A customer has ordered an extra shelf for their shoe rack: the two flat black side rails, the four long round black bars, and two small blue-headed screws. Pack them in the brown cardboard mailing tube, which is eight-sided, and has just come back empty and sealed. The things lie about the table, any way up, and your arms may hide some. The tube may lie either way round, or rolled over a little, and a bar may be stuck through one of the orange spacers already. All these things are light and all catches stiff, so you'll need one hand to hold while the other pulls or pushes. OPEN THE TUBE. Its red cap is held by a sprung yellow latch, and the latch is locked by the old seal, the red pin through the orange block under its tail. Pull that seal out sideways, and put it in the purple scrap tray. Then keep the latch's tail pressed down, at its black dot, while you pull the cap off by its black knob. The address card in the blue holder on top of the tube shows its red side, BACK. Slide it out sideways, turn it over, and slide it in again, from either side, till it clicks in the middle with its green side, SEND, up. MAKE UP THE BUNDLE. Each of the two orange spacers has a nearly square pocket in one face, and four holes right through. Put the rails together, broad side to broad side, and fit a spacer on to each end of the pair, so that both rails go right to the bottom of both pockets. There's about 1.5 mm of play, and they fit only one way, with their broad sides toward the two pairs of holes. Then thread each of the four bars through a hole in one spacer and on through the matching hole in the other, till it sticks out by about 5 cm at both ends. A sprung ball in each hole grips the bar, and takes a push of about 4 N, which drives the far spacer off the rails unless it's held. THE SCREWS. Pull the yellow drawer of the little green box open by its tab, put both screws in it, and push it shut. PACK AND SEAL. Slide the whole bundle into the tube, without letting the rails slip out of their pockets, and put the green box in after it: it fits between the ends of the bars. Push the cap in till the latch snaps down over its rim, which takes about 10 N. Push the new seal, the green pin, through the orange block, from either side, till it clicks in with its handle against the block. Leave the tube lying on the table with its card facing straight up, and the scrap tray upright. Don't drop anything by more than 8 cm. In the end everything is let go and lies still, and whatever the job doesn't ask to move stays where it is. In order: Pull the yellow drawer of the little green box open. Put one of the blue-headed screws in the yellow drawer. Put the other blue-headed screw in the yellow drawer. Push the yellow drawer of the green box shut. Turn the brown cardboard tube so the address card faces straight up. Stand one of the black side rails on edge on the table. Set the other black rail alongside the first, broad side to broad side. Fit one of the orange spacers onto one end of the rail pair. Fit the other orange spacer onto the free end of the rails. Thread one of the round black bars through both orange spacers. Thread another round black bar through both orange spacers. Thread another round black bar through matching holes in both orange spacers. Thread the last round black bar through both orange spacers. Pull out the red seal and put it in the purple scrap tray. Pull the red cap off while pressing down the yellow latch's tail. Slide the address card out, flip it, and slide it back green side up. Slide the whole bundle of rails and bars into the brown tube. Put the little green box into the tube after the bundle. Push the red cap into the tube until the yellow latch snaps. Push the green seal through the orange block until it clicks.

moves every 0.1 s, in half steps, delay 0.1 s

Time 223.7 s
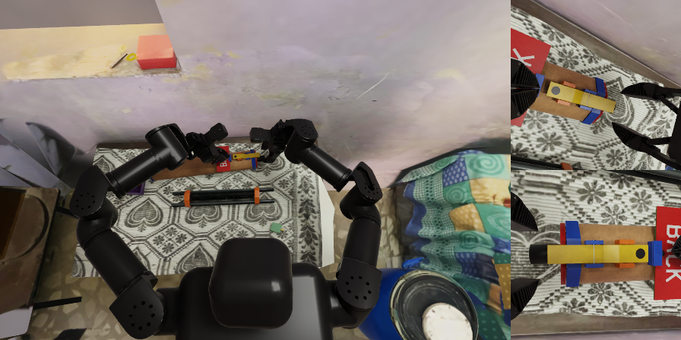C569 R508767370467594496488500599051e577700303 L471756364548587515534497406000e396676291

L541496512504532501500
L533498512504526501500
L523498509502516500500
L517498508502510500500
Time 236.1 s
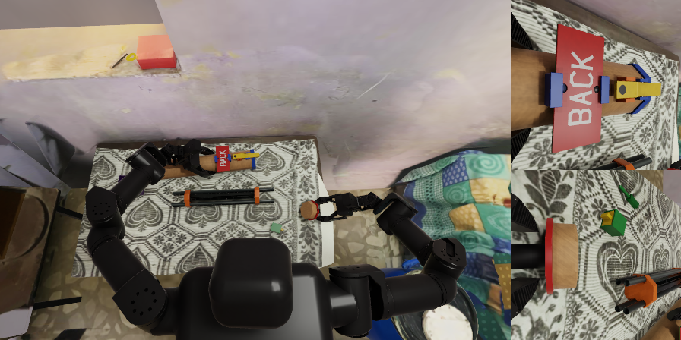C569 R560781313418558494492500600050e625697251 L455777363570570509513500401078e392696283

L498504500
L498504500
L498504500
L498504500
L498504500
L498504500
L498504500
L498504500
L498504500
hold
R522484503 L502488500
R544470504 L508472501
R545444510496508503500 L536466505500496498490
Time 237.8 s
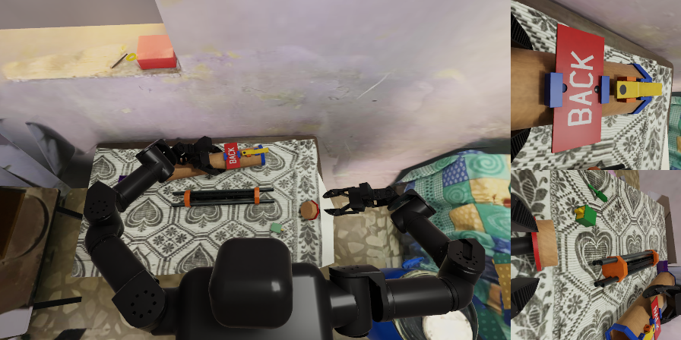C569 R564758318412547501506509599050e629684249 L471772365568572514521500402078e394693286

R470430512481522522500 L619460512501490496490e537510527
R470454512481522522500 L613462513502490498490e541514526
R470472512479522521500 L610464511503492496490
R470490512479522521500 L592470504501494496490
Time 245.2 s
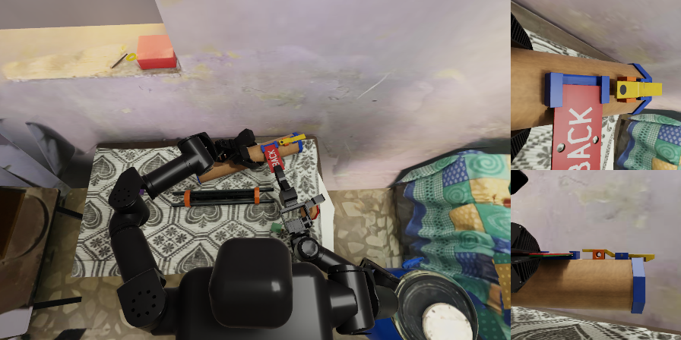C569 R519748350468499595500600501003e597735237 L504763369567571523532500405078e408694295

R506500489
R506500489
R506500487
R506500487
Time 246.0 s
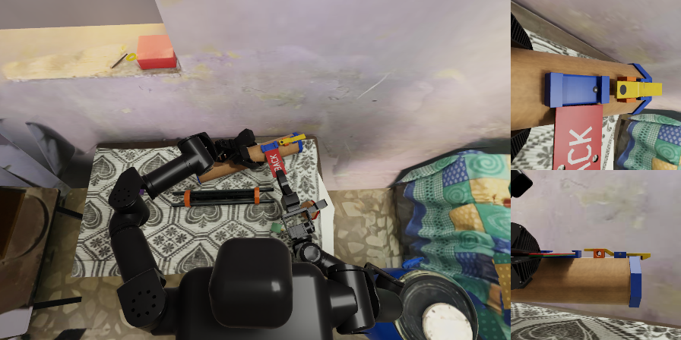C569 R521748345468499595500600501003e600733234 L504763369567571523532500405078e408694295

R501498496
hold
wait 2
R506486487501498496498
R511472475501498490498
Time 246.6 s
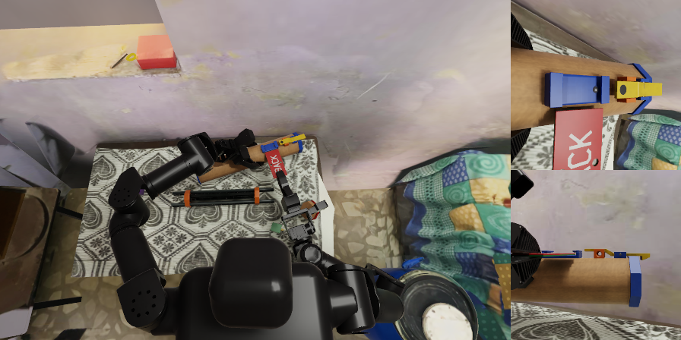C569 R521747345468499595501600501003e601733233 L504763369567571523532500405078e408694295

R509454477507500479498
R502442482510500471498
R501454490510498469498
R501468494512498469498
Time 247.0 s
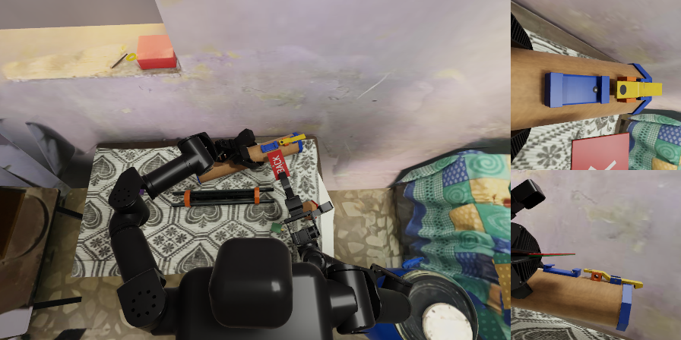C569 R523737340467500595521598507003e605729233 L504763369567571523532500405078e408694295

R500484498516500456498e508492503
R498492500518500444498e508492503
R504498503520500438498
R504498501521500436498
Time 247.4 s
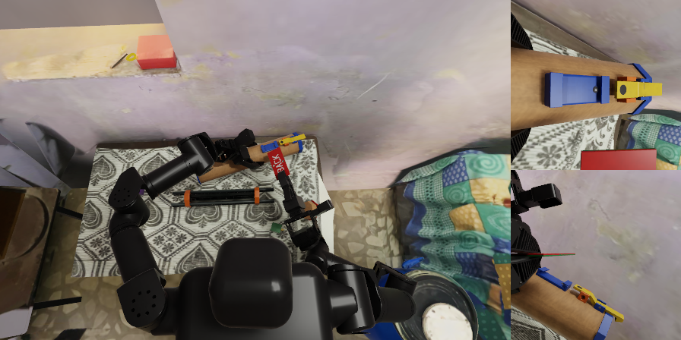C569 R523735339467500594550585518003e607727235 L504763369567571523532500405078e408694295

R505496505523502436498
R503494504523500436498
R503496504521500436498
R504490503523500436498e521476511
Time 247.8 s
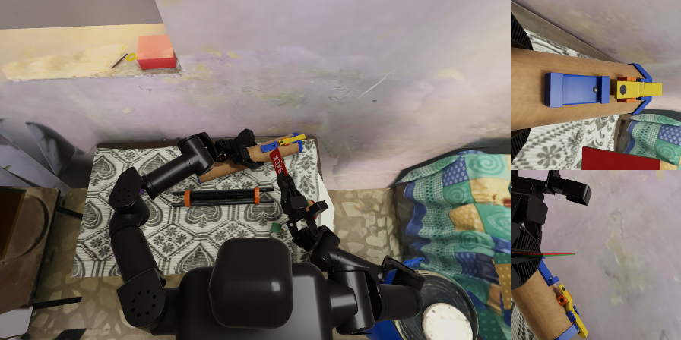C569 R523735339467501594585543529003e612721239 L504763369567571523532500405078e408694295

R502490502522500438498e517478508
R504494503522500438498
R502494502523500436498
R501494504523500436498
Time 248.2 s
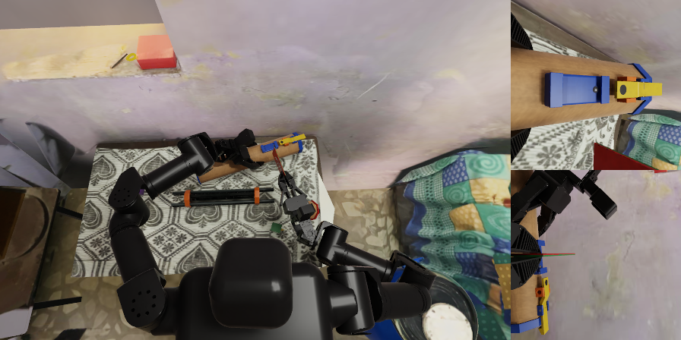C569 R524734340468501595594494532003e616716242 L504763369567571523532500405078e408694295

R500498502522500438498
R500500502522500438498
R498502500523500436498
R500500502523500436498e497502508
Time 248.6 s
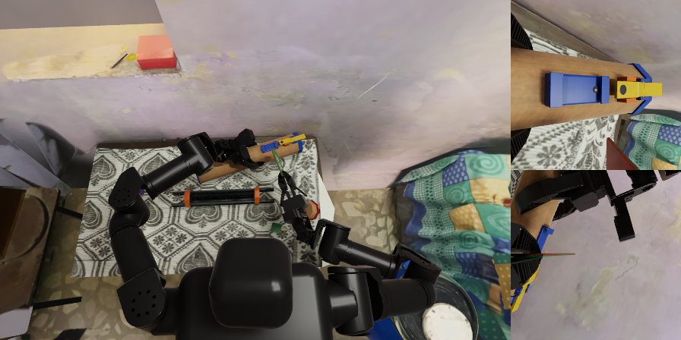C569 R524734340468500595583453528003e618713246 L504763369567571523532500405078e408694295

R498500502520500438498e495508507
R498502500520500440498
R494500497520498444498
R496504499517500446498
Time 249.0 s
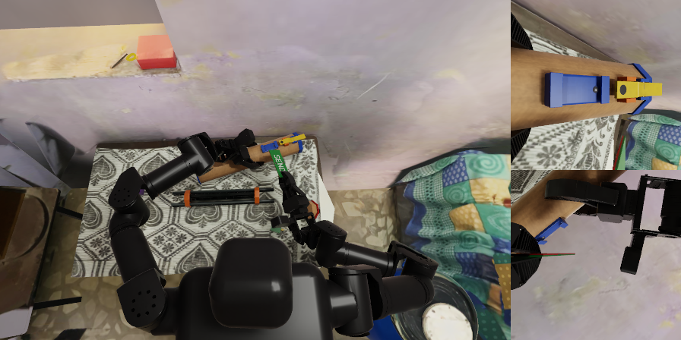C569 R524735340468500595547413516003e617714249 L504763369567571523532500405078e408694295

R494508499514500455498
R494510499513500463498
R495522505510500467498
R495534507508500469498
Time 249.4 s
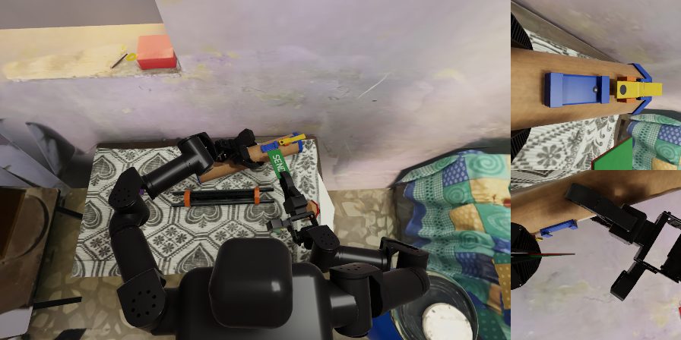C569 R523736340468499595522403507003e615715254 L504763369567571523532500405078e408694295

R494546511508500471498
R494556513507500475498
R496548514506500483498e483520504
R499534510504500488498e488516498
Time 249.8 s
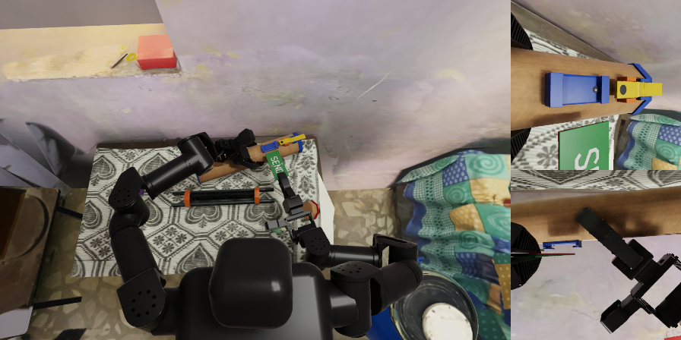C569 R522745342468500595503400501003e611718257 L504763369567571523532500405078e408694295

R501518504
R502506502
hold
hold
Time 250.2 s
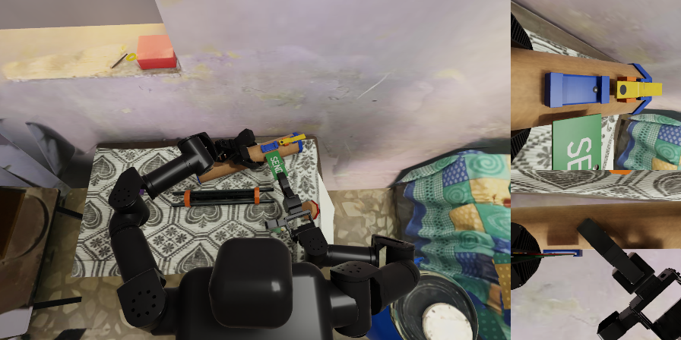C569 R522747343468500595500400499003e610720257 L504763369567571523532500405078e408694295

R497502506
R497504510500504500498
R497502510
R499498506
R501496504
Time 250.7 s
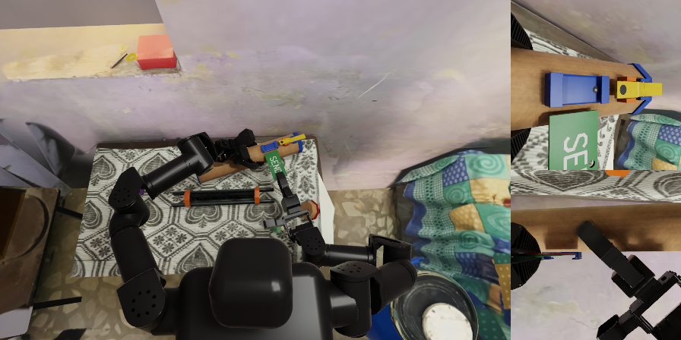C569 R522749344469500595500400500003e609721258 L504763369567571523532500405078e408694295

R501496504
R501496504
R502496502
R502496502
R502498502
R502498502
R502496502
R502496502
R502498502
R502498502
R502498502
R502496502
R502496502
R502498502
hold
hold
R500496502
R500496502
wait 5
R499498506
R499494510
R499496508
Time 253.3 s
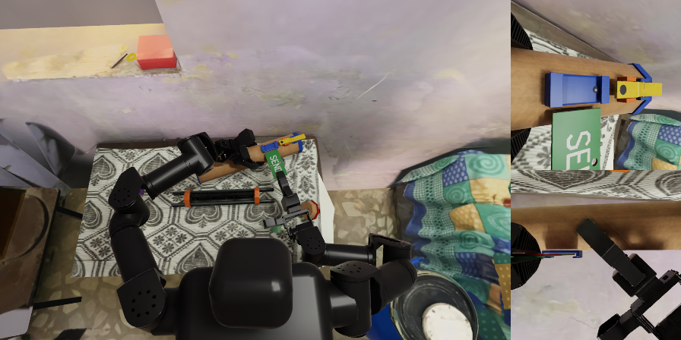C569 R522748345469500595500400500003e608721258 L504763369567571523532500405078e408694295

hold
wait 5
R497500504
R497500508
R497500510
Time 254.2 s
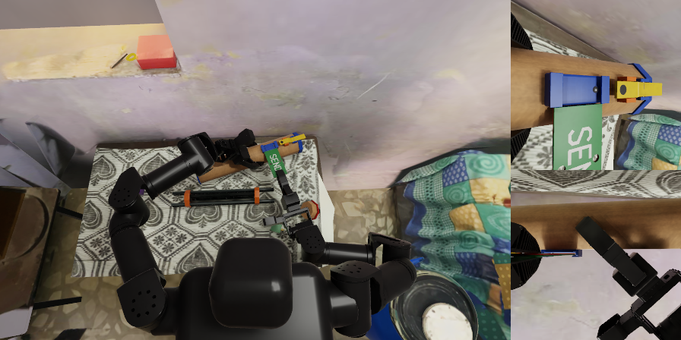C569 R521747347469500595500400500003e608721259 L504763369567571523532500405078e408694295

R497500510
R499500506
hold
hold
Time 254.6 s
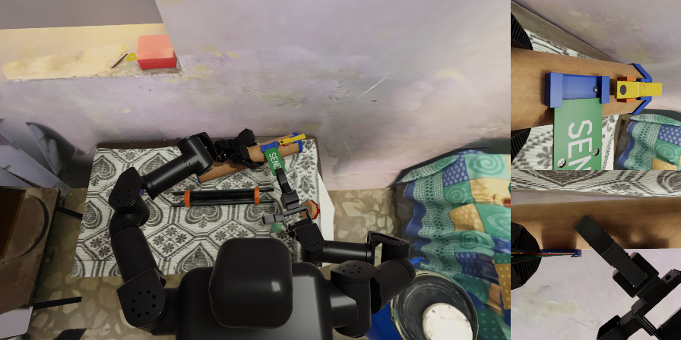C569 R521747348469500595500400500003e607721260 L504763369567571523532500405078e408694295

hold
R499500504
R497500510
R496500512
R494498511
R496500514
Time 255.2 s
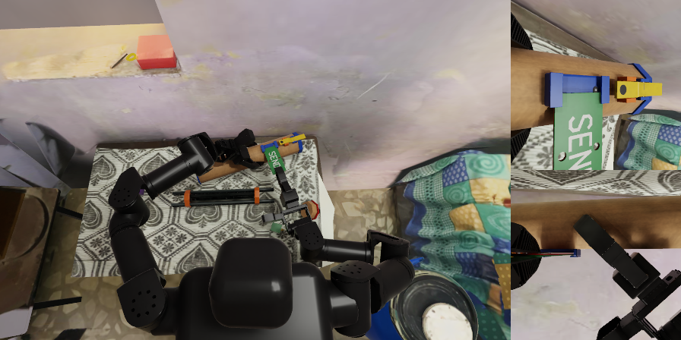C569 R520747350469500595500400499003e607722261 L504763369567571523532500405078e408694295

R496500514
R496500512
R494500511
R494500511
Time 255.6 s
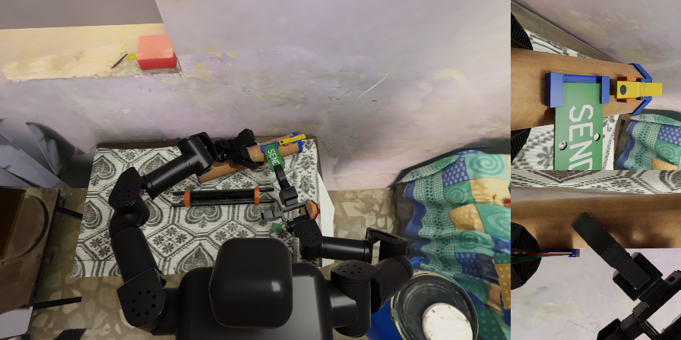C569 R519747352469500595500400499003e606722262 L504763369567571523532500405078e408694295

R496500512
R496500512
R496500512
R494500513
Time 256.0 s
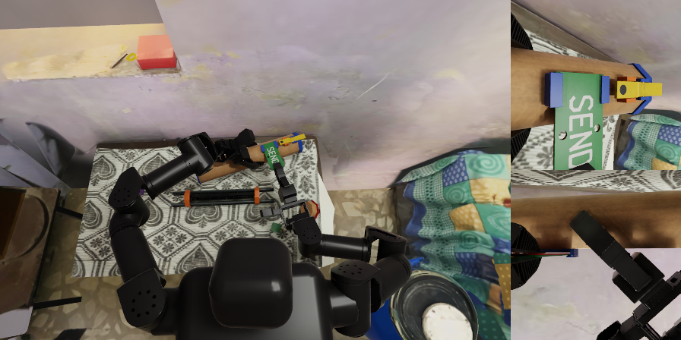C569 R519747354469500595500400499003e605722263 L504763369567571523532500405078e408694295

R494500513
R496500512
R496500512
R496500512
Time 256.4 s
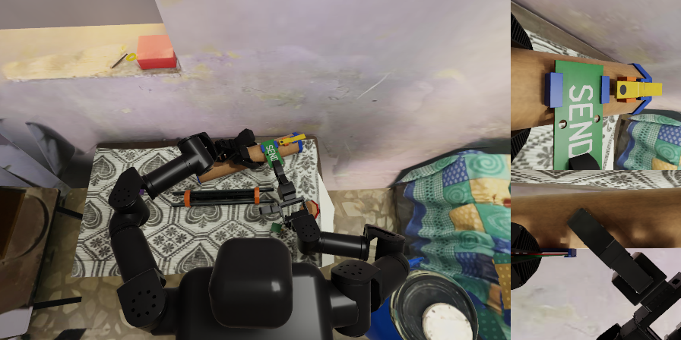C569 R518747357469500595500400499003e604723264 L504763369567571523532500405078e408694295

R496500512
R496500514
R494500513
R494500511
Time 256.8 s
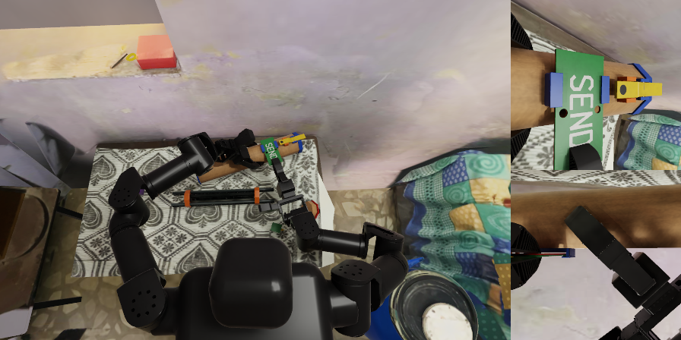C569 R517747359469500595500400499003e603723266 L504763369567571523532500405078e408694295

R494500511
R496500512
R496500512
R496500512
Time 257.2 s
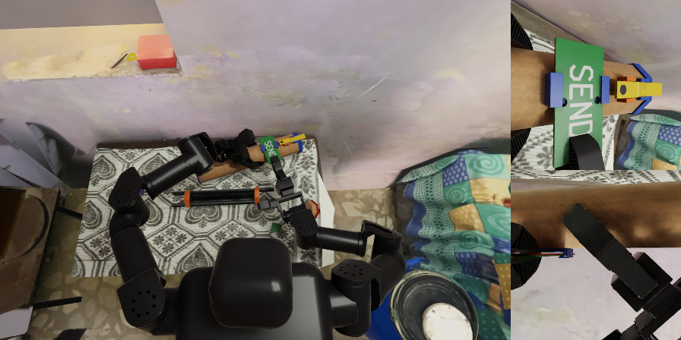C569 R516747361469500595500400499003e602723267 L504763369567571523532500405078e408694295

R496500514
R496500512
R497500508
hold
